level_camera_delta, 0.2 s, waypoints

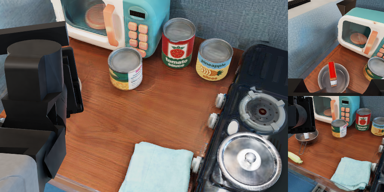R -149 486 354, -18 46 87, 98 1 20, 40. Camera 579, 0 81 58, 100 0 0

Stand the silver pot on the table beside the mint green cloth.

R495513500491511499501
